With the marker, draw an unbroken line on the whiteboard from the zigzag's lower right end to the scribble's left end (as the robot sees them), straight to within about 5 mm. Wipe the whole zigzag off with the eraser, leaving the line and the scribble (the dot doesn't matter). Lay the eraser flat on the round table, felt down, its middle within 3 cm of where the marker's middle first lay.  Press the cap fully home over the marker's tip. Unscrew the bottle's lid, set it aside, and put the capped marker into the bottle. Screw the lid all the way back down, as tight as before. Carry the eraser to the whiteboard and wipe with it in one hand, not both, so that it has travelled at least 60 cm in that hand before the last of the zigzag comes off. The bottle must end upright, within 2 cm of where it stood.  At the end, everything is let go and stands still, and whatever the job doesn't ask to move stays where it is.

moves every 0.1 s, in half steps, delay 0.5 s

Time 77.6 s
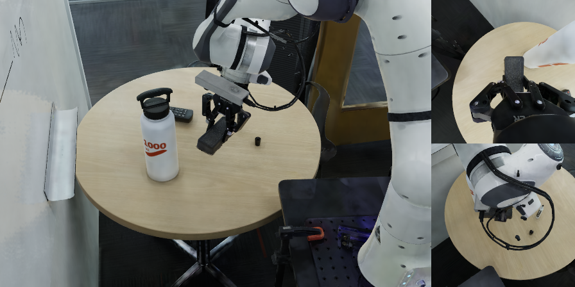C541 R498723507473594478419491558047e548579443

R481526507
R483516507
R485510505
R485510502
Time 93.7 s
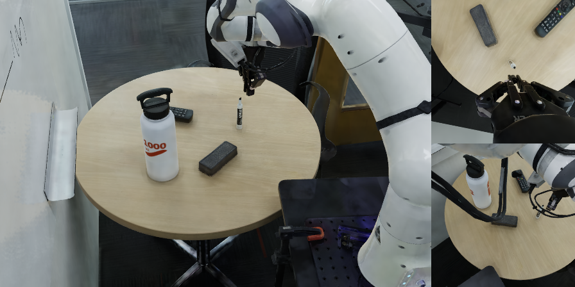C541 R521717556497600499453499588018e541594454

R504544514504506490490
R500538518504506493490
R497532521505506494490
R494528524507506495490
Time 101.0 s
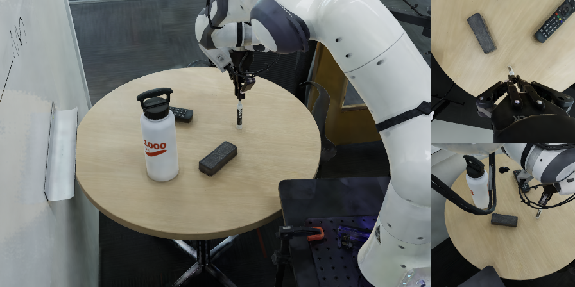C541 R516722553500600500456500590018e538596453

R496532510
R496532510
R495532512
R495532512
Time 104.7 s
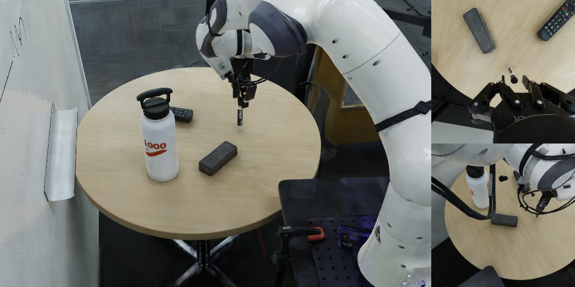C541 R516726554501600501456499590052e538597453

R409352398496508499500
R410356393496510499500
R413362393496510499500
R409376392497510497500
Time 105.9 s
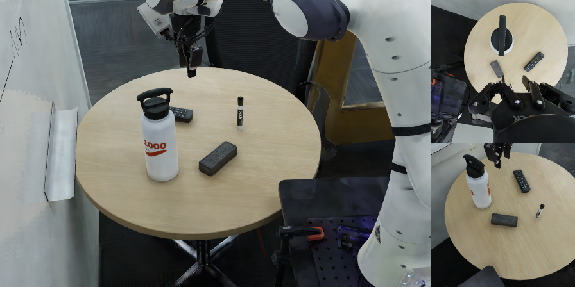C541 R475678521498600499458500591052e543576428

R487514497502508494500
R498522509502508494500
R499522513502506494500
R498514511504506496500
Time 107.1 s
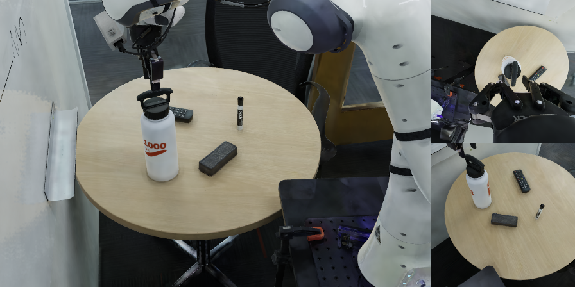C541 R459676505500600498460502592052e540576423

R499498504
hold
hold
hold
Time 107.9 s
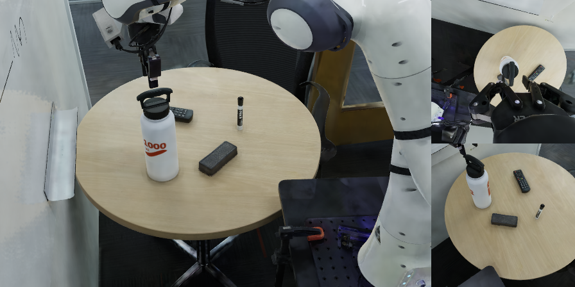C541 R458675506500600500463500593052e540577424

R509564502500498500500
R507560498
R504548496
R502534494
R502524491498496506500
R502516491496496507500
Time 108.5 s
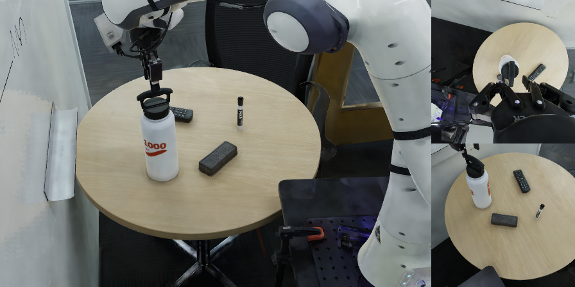C541 R459679507501600500463500593052e538578424

R502510491495496506500
R502506491495496506500
R502504491496496504500
R502502491496496504500
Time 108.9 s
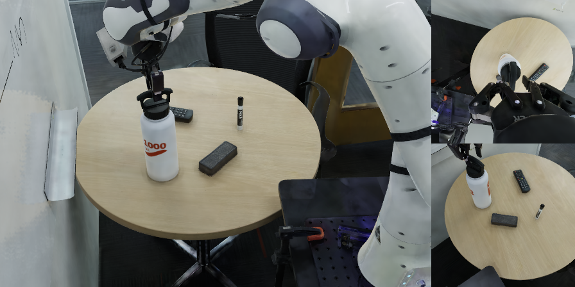C541 R459686508503600502463500593052e536580425

R502502491496496504500
R502502491496496504500
R504502496
R505498497
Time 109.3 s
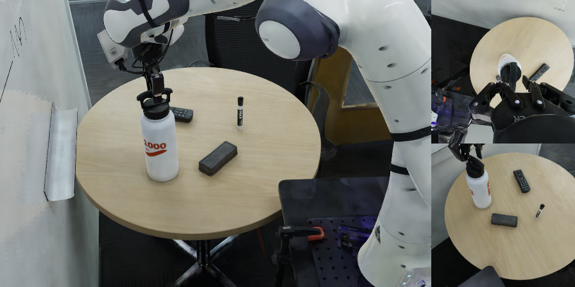C541 R459687508503600501464500593052e536581425

R504496498
R503494497
R503494497
R503494497
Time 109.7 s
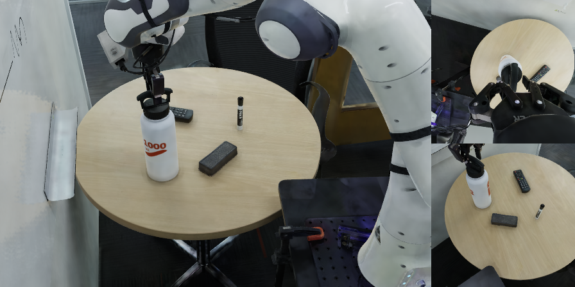C541 R459688507501600500462501593052e536581425

R503496497
hold
hold
hold
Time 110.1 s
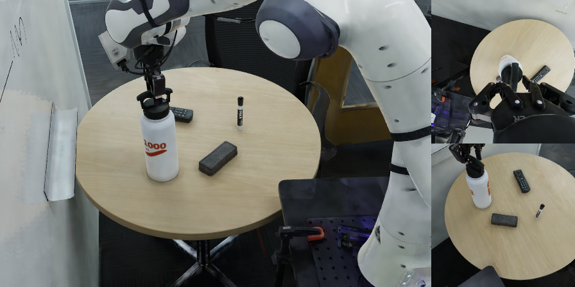C541 R459688507501600500462501592052e536581425

hold
hold
R497500500503500500460
R497500500503500500460
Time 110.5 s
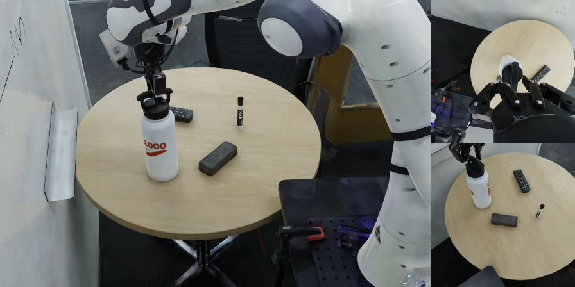C541 R460688507500600499462501592052e536580425

R499500499501500499460
R500500500501500499460
R503500503501502499469
R503500503500502500478
R503500503500502500482
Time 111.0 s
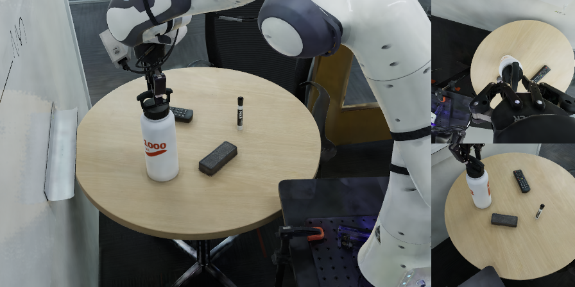C541 R460688507500600499462501592045e537580425

R501500501500502500482
R501500501500502500482
hold
hold
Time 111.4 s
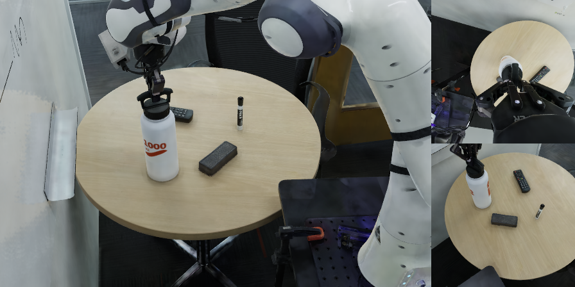C541 R459688507500600500461500592018e536580425

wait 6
R500512500
R500522500
R500522500
R500522500
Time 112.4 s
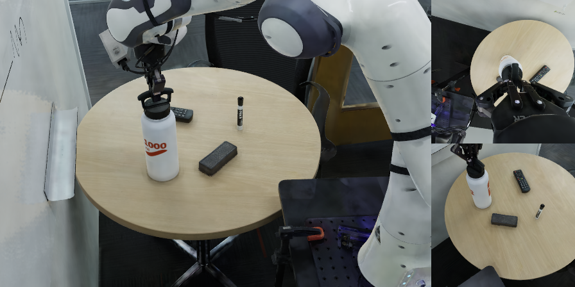C541 R460688507500600500462500593018e536580425

R501522499499474499490
R501522499499448499490
R501522499499426499490
R503522500499416499490
R503522500499412499490
R503522500499410499490
R503522500499408499490
R503522500499408499490
R503522500499408499490
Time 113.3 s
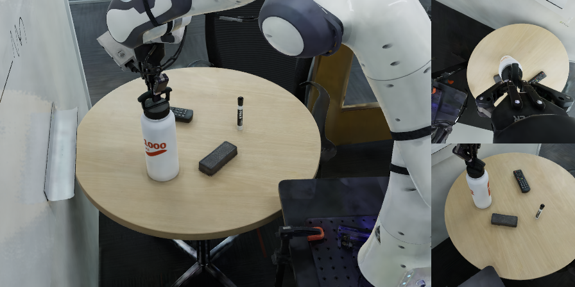C541 R459688507500600500443500582018e537580425

R503522500499408499490
R503522500499408499490
R503522500499408499490
R503522500499410499490
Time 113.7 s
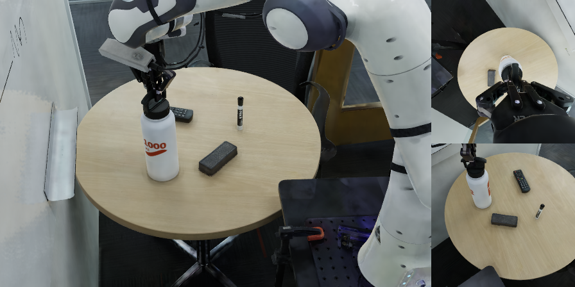C541 R459688507500600500411500546018e539579428

R503522500499410499490
R503522500499408499490
R503522500499408499490
R503518500499434499490
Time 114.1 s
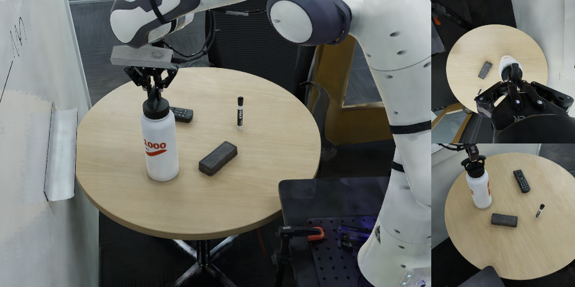C541 R459688507500600500400500509018e540578429

R503514500499460499490
R503500500500478500490
R503486500500486500490
R503468500499490501490
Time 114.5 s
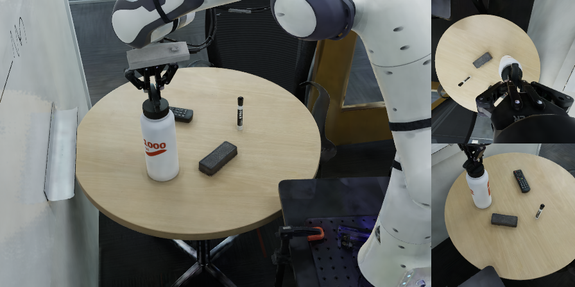C541 R459688507501600500406501466018e541578431

R501452501497492500490
R503446500497492500490
R506446500497492497490
R504462501497492497490
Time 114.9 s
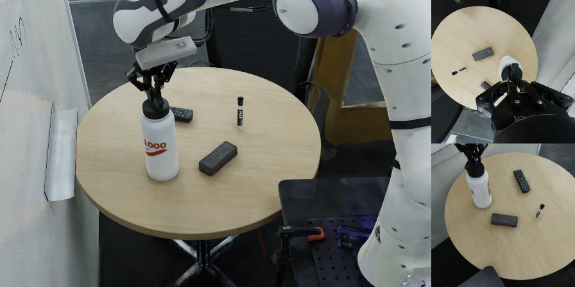C541 R459688507501600501414501449018e542577432

R503476503497494497490
R502490504498494496490
R502496504498494496490
R502498507498494496490
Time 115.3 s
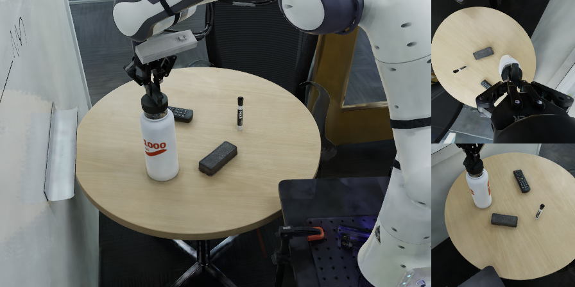C541 R459682507500600501415500448018e544576431

R502498507498494496490
R500496508499494499490
R498498509
R498500506
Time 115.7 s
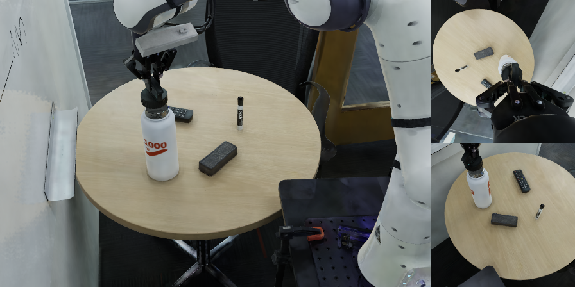C541 R459679506499600501415500447018e546574431

R497502503
R496504502
R496506502
R499506501
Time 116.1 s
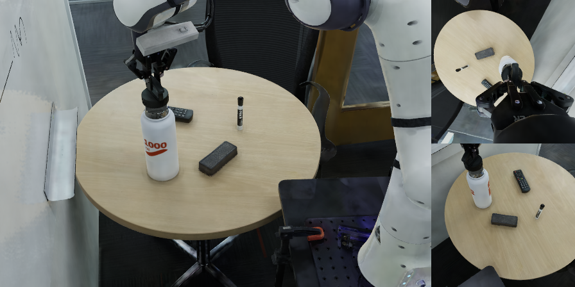C541 R460678506500600500416500446018e546574431

R499504501
hold
hold
hold
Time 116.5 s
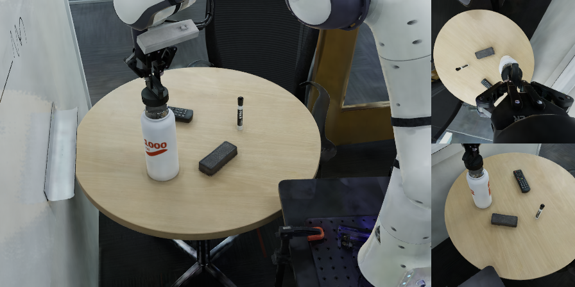C541 R460678507500600500417500445018e546575432

hold
R503480500
R504462498
R538464478
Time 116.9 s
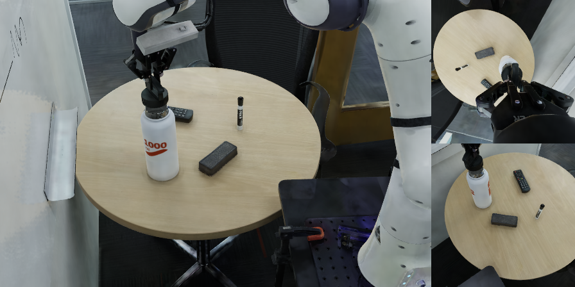C541 R460678507500600500417500445018e546575432

R577470456
R625482426
R659490400
R658526383
R648558370499504504490
R600608375500504506490
R560646387500504506490
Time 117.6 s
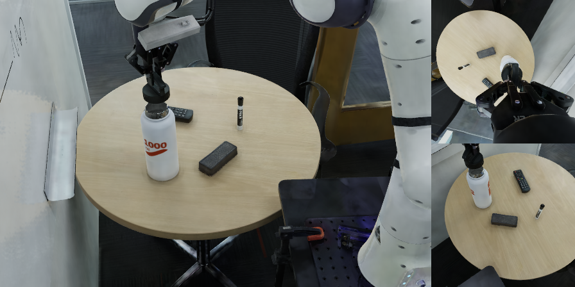C541 R463675506501600501417501444018e549572430

R526670411502504504490
R506684430502506504490
R497686455500508503490
R497684473500508503490
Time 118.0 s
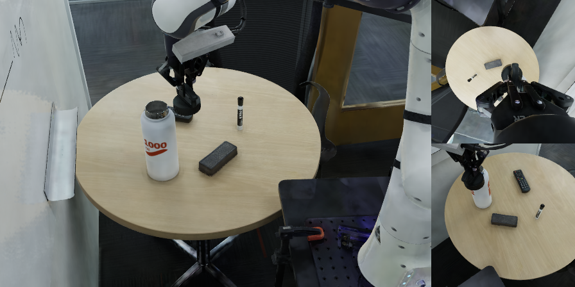C541 R482679495503600500418502443018e562564425

R499660489500506503490
R501638499
R500602506
R498576509
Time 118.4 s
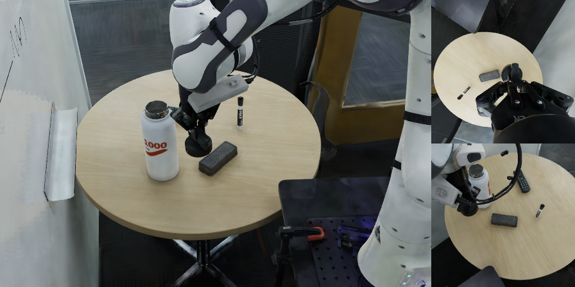C541 R487707482502600500418501443018e557567426

R495550509
R495534506
R496524504
R496518504
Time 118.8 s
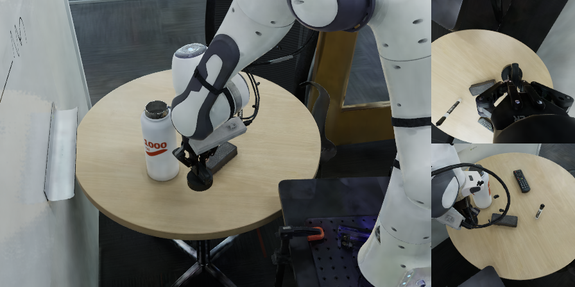C541 R487730479503600500417502444018e544576430

R499516504
R500516503
R500516503
R500518503
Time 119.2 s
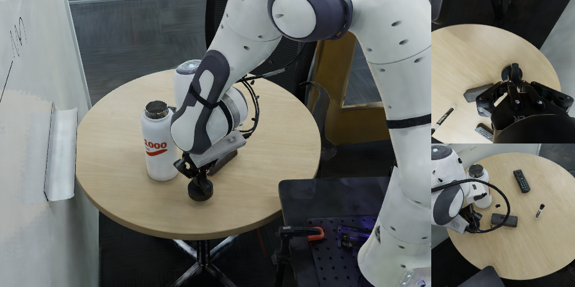C541 R487736480503600500417502444018e539581433

R502518504
R502518504
R502514504
R502508504
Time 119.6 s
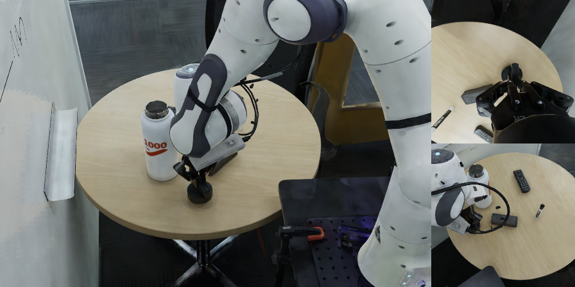C541 R487739480502600499417502444018e538583434

hold
hold
hold
hold
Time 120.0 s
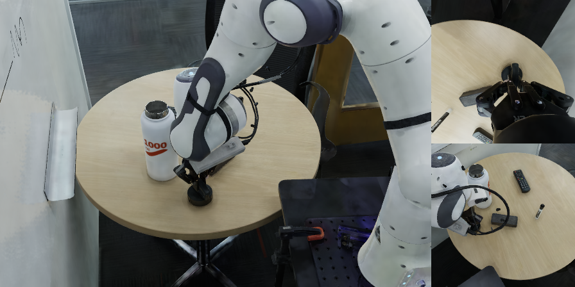C541 R487741480502600499417502444018e537584435

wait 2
R500502503502502504532
R500502503502502504532
R500502503502502504532
R501502501502502504524
R504502501500502503515
R506500500500502503507
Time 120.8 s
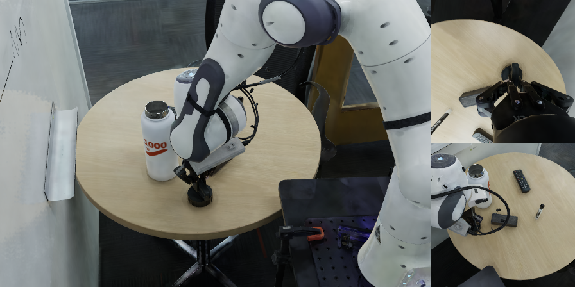C541 R487742480502600499417502444018e536584436

R507500498
R505498497
R505498494
R504496496
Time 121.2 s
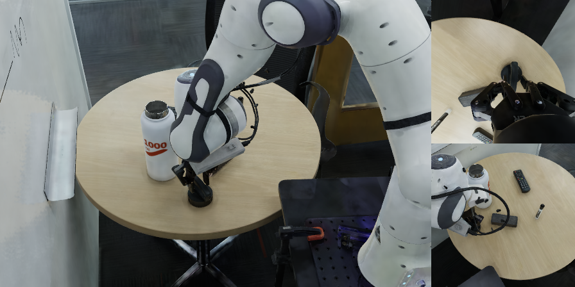C541 R486742481501600500417501445046e536585436

R503496497
R501496499
R501494499
R501494499
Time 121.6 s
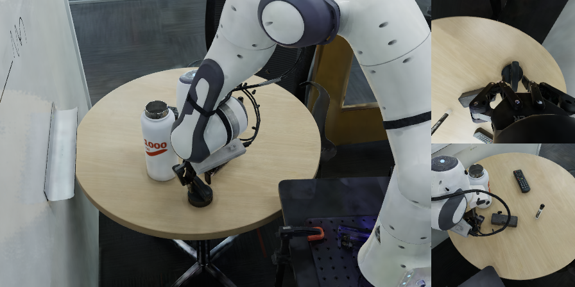C541 R486742481500600500416500445050e536585436

R501494499
R501476499
R500458497
R506434511
R515418522
R536420564
R554426602498498493500
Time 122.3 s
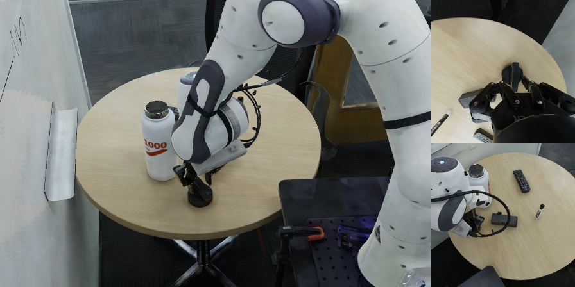C541 R487743481500600500416500445050e537584436

R569436631498498493500
R572444650498498493500
R569448660500498494500
R563450661498496496500
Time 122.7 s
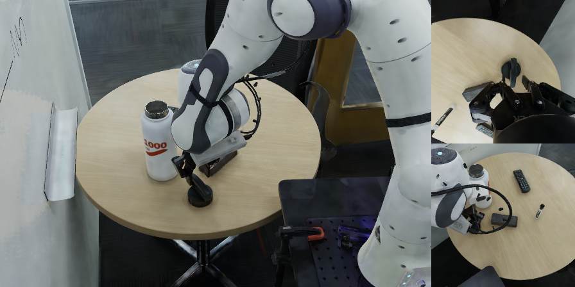C541 R486733484498600501416498446050e541580436

R559450659497496495500
R556452660497496495500
R555454661498496493500
R555460661500496492500
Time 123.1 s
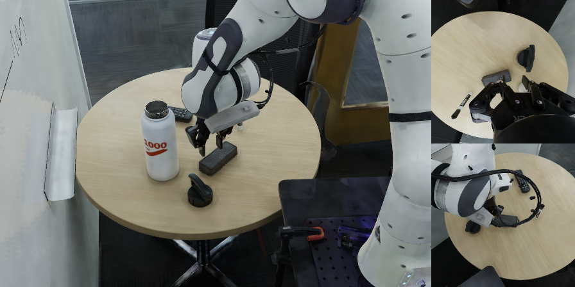C541 R496725502498600501416499446050e548576439

R548472650500496492500
R542480639498496490500
R530496610498498490500
R522508587498498490500
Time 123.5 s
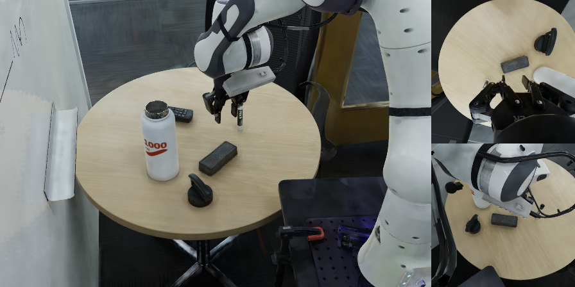C541 R506716524497600500416498446050e554577445

R509530556498498490500
R502546534497496492500
R497548521498496493500
R497544516498498493500
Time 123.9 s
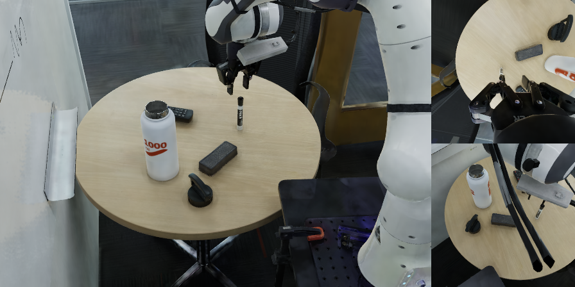C541 R514708544497600501416498446050e557579452

R495530517
R494520519
R494514519
R494514519
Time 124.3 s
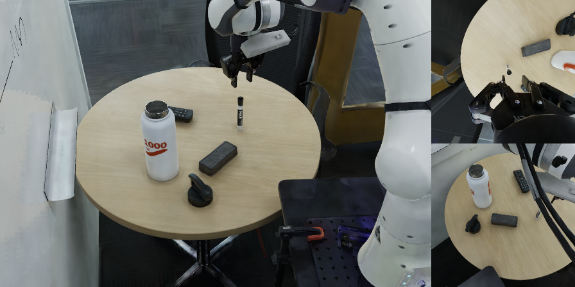C541 R517709551498600500416498446050e557583456

R495514517
R495514514
R499512510
R500506506
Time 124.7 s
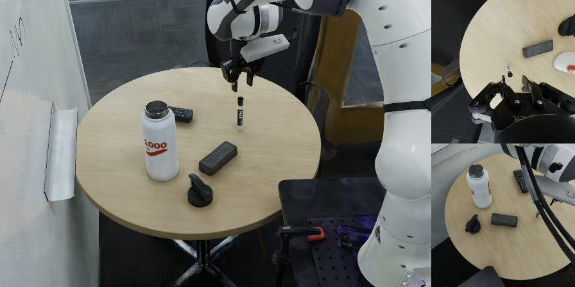C541 R517712551499600500416499445050e555585457

hold
R504496498
R505494497
R504494496
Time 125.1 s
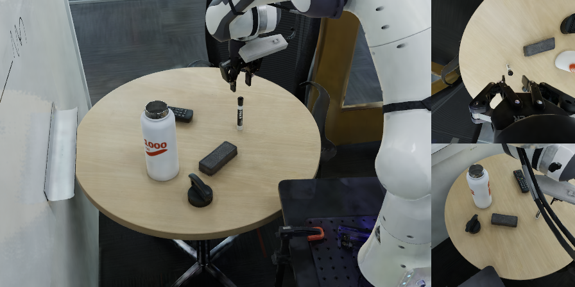C541 R516713553499600500416499445050e555586458

R504496496
R502496494
R501496496
R501496496
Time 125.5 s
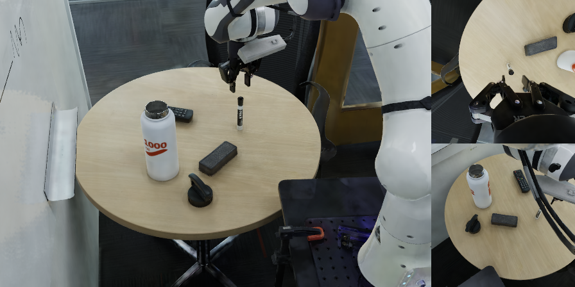C541 R516714554500600500417500445050e554588459

R501496496
R501496496
R501496496
R501496496
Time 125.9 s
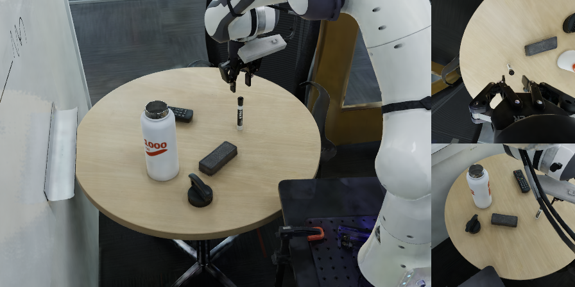C541 R516714554501600500416500445050e554588459

R501498496
R501498496
R501500496
R501500496
R501502496
hold
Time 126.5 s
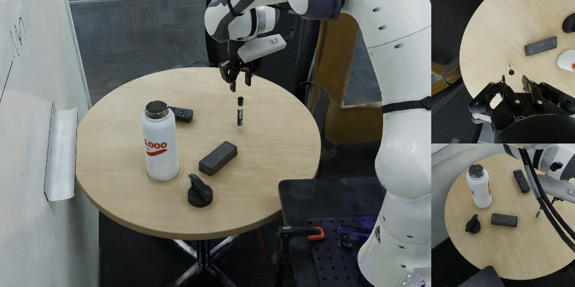C541 R516714554501600500416500445050e554588459

hold
hold
hold
hold
R500516500
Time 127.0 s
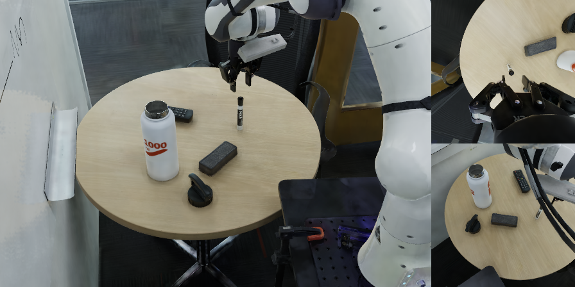C541 R516714554501600500416500445050e554587459

R501532499
R501548501
R499560504
R495560509
R492554512
R490546515
R490538515
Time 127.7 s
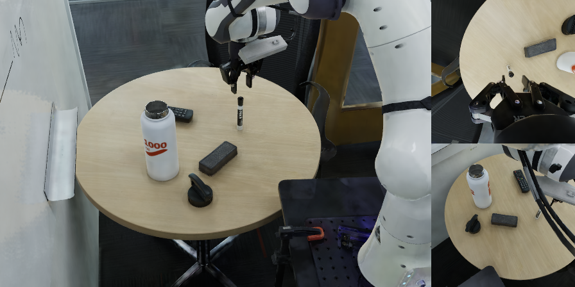C541 R517716552501600499416500445050e554588459

R488528516
R488522516
R487518518
R487516518
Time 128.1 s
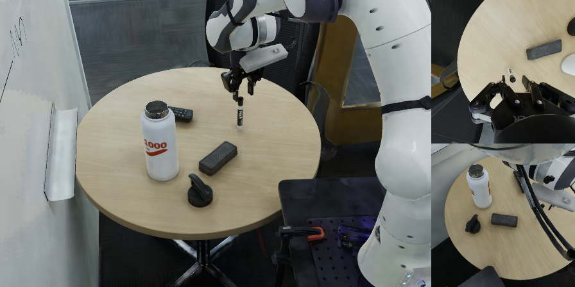C541 R518721551502600499416501445050e553589460

R487516518
R488516516
R488516516
R491514513
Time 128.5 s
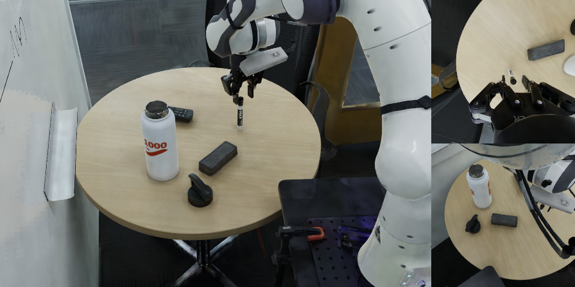C541 R518723551503600499416502445050e552591461

R495508512
R498504509
hold
hold
R500496497
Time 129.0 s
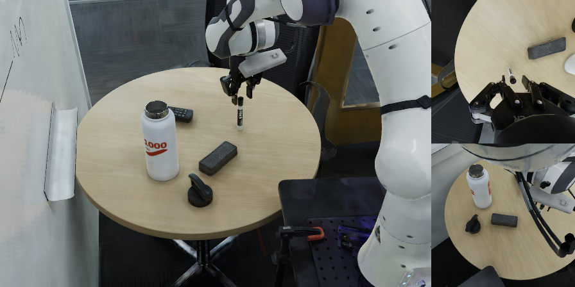C541 R517724552502600500416501446050e552591461

R500498494
R501498496
R502498494
R502498494
